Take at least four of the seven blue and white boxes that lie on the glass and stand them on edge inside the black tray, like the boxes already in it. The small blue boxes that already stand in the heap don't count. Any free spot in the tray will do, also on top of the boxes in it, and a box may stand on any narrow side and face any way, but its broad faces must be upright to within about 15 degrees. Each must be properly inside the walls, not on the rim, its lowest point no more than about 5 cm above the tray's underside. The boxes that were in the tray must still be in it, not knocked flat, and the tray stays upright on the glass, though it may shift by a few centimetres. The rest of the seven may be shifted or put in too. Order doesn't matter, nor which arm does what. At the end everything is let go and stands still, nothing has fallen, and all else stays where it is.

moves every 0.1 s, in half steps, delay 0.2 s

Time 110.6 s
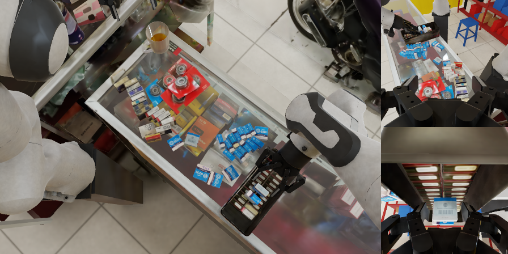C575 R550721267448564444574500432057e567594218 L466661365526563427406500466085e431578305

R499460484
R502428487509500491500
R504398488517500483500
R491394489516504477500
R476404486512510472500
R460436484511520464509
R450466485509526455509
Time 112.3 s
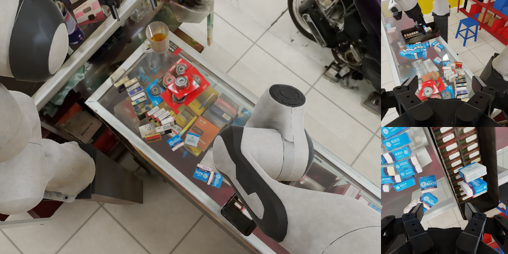C575 R529710275491595470541476412066e549579198 L466661365526563427406500466085e431578305

R455516495513534453500
R454520500513534453500
R453526504513536453500
R452530510513536453500
R455532512512536452500
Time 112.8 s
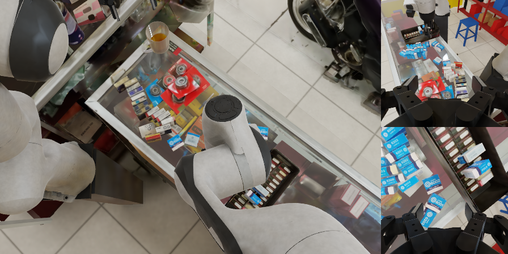C575 R520712275516596478517475405066e542580200 L466661365526563427406500466085e431578305

R458532512510536451500
R462532513508538450500
R464532516508538450500
R469532517510536451500
R474530516509532455500
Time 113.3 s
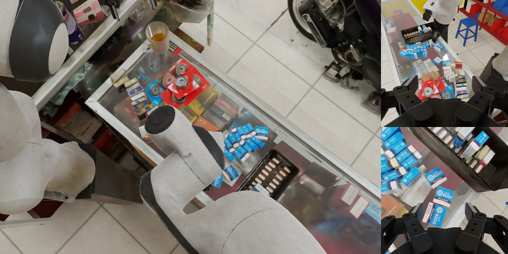C575 R510718277539590480493482402066e533587207 L466661365526563427406500466085e431578305

R481524513507528461500
R492514511505522472500
R498508510506520475500
R501504508506520475500
R501502506507520473500
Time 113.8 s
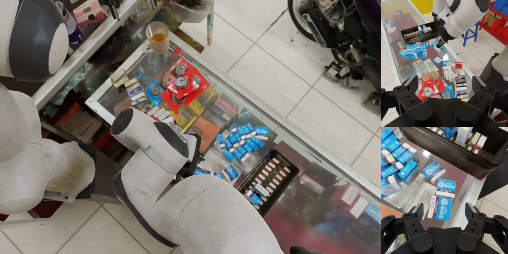C575 R505725279553582478478489403066e523596215 L466661365526563427406500466085e431578305

R498504503507520473500
R496506502506520470500
R499508502506520470500
R500504503504516476500
R503500502504512483500
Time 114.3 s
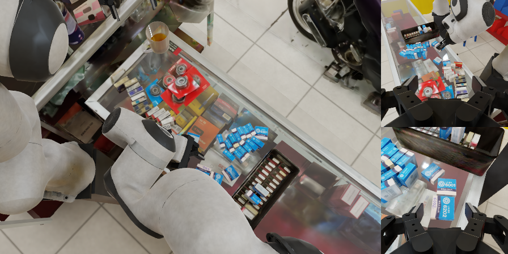C575 R505727279562574476468496405066e518602218 L466661365526563427406500466085e431578305

R504492501502510490500
R507486500503508492500
R506482499502508494500
R507482497502508494500
R504486498501506496500
